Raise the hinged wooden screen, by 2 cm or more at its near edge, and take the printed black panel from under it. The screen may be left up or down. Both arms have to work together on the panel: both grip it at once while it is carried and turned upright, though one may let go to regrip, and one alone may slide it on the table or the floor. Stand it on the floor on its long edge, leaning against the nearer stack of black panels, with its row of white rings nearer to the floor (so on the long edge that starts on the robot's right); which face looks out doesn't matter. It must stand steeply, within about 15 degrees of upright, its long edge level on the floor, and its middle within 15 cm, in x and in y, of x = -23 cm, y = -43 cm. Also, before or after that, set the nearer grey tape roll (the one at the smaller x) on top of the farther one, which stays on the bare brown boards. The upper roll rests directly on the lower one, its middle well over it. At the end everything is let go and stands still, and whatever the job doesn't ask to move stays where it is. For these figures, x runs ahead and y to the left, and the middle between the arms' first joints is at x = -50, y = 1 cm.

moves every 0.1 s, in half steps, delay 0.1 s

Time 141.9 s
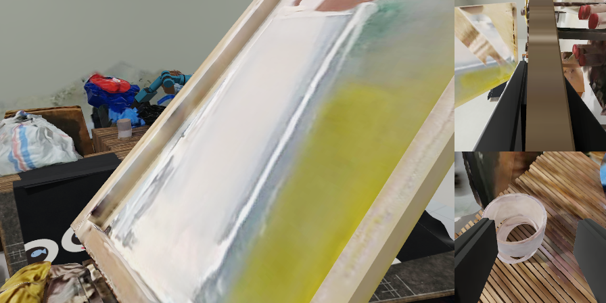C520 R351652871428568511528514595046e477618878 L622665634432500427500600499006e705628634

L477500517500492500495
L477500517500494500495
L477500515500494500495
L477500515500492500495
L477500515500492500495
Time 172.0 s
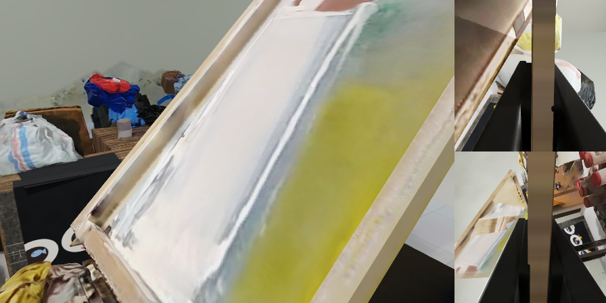C520 R479655698480503402529596497006e525683835 L510640527406527478471404503006e656606550

R501510515500504496495 L472496513500504496495
R498506510 L482494508
R503508510499502497495e508498514 L484496509500502496495
R503512514498502495495 L478498513500504494495
R505518517498502493495 L473498516501504492495
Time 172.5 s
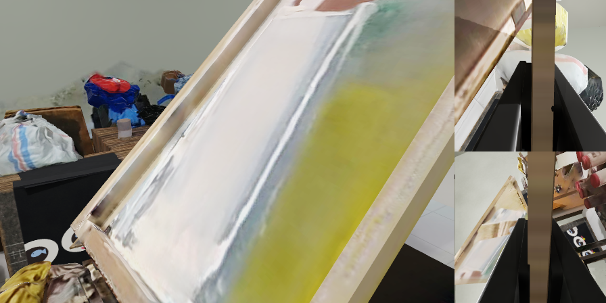C520 R480657702477504403534594495006e530683838 L504640530407532481466406505006e649605547

R505516517498504493495 L475500516499504491495
R505516517498504493495 L475498516498504493495
R505516517498502493495 L473498516499504491495
R505516517498502493495 L473498516499504491495
R502510511 L483498511
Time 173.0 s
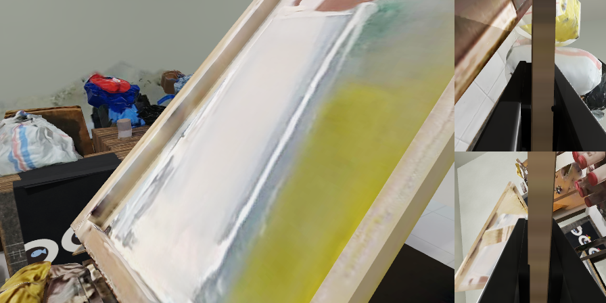C520 R481662706474504403542591493006e536683842 L498641534410540484458409508006e641599543

R505514510500502496495 L485500512500504494495
R508518514499502491495 L482502515500504489495
R509520516497502490495 L479500516500502489495
R509522516497502490495 L480500518499502491495
R509524516499502491495 L480502518499504491495
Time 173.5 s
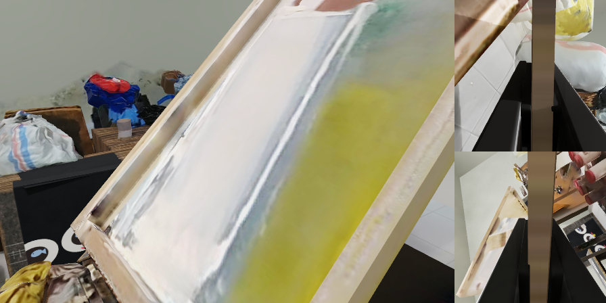C520 R482667710473504404549587490006e541682846 L493641538413547487451413510006e633594541

R507522515499504491495 L479502516498504489495
R505516510498502493495 L485500512498502493495
R507516509498500495495e505494517 L486500514498502493495
R508520512498502493495 L486504516499502491495
R510522514497502490495 L486502516497502490495
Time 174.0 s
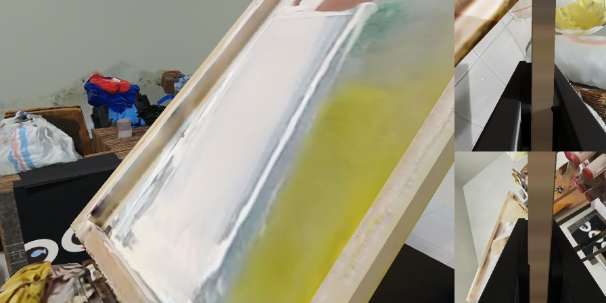C520 R484672713471505404556582487006e545681850 L489643541417555488444418513006e626588540

R512522515497502490495e509492522 L486504516498502489495
R510522514497502490495 L485504518500502489495
R510524512497500490495 L485504518499502491495
R507518509498500493495 L489502513498502493495
R509516510498502493495 L489502513498500493495
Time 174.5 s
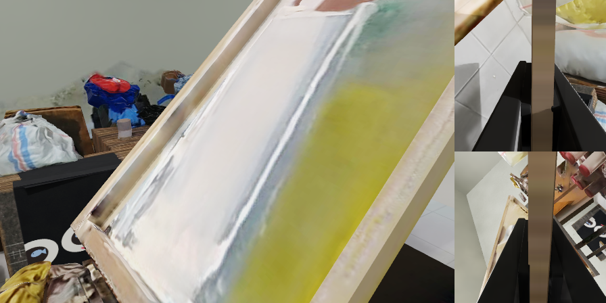C520 R487678717471505405564576485006e547679855 L486644545423562488437424516006e617582540

R510520512499502491495 L488506515499500491495
R510522512497500490495 L487506519498502489495
R510522512497500490495 L487506517497502490495e467488503
R510522512499502491495 L487506517497502490495e469490503
R510522512497502490495 L489508517499500491495
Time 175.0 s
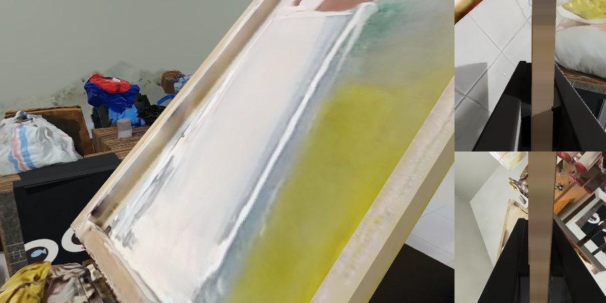C520 R489683720470506405570569482006e549677859 L483646549429569488430431518006e609578540

R510520512496500492495 L489506517499500491495
R510520512498500493495 L490508515499502491495
R510522512499502491495 L489508517499502491495
R510522512497502490495 L489508517497500490495
R512522513497500490495 L489510517497500490495
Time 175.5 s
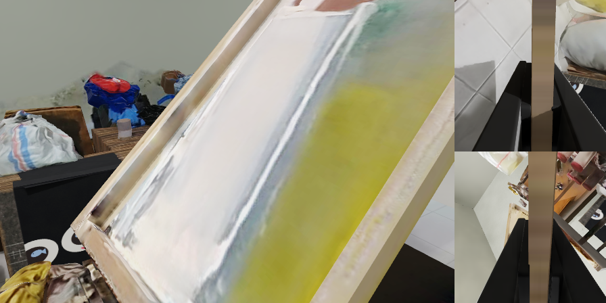C520 R492689723469506405576562480006e550675862 L481648554435575487424438520006e600573542

R512522513499500491495 L489510519499502491495
R510522512498502493495 L489510519497502490495
R510522512496502492495 L489510519497500490495
R509518510498500493495 L491506514498500493495
R508516512498500493495 L493508514500502494495
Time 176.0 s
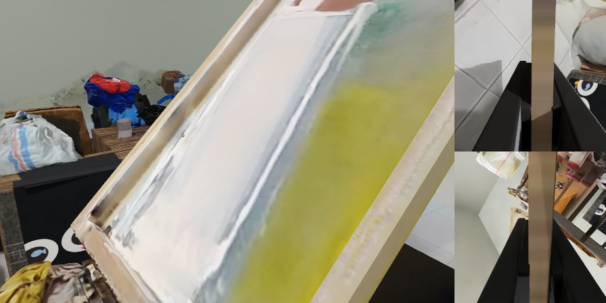C520 R495695726469506405580555477006e549673866 L478651558442580486419445523006e590569545

R510518512498502493495 L491510518498502493495
R512522513498500493495 L490512520496500492495
R512522515496500492495 L490512520497500490495
R512520515498502493495 L490514520499500491495
R512520513499502491495 L490512520499502491495
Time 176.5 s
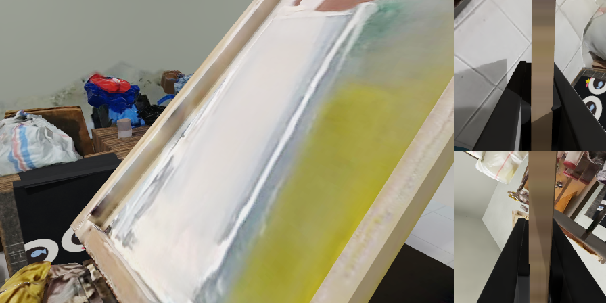C520 R498700730469507405584548476006e548671869 L476654563448584485416452524006e582566548

R512522513497500490495 L490512520499502491495
R510520512498500493495 L491512518498500493495
R508518514498502493495 L490512520498500493495
R512520515498502493495 L490512522498502493495
R513520516498500493495 L492514523498502493495
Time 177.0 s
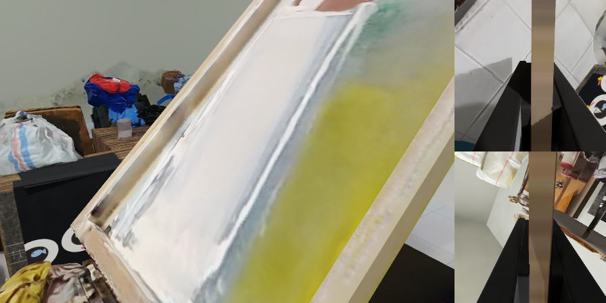C520 R500705733468507406587542474006e547670871 L474657567454587484413458526006e574564552

R512520515498500493495 L492514523498500493495
R511520517498502493495 L492514523498500493495
R511520517498502493495 L492514523498502493495
R512520515498502493495 L492514523499502491495
R512520515498502493495 L490514522499500491495
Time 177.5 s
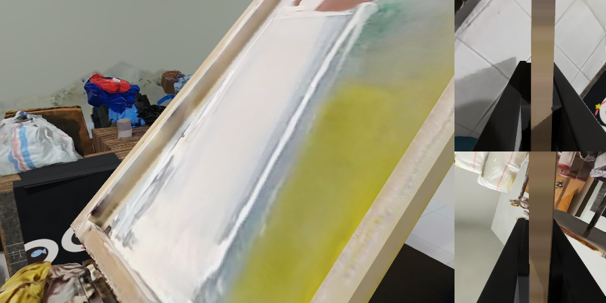C520 R504711737467508406590534472006e546668874 L472661573460590483410466528006e565563557

R513518516500500494495 L490514522498500493495
R512518519500500494495 L491514524498502495495
R510518519500502494495 L492514527500502496495
R511518517500502494495 L493514525500502496495
R513516518498502495495 L491514524498500493495
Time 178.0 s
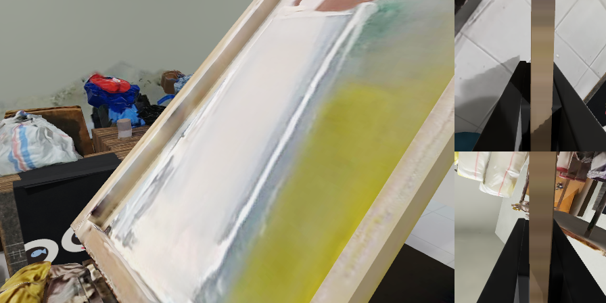C520 R507715742466509406591529470006e546666875 L470665579465592482409472530006e557563562

R513516518498502495495 L491512524498500493495
R510518519500502494495 L492512527500502496495
R510516519 L493514525500502496495
R508510512500500496495 L494510517
R508510512 L494508517499500497495
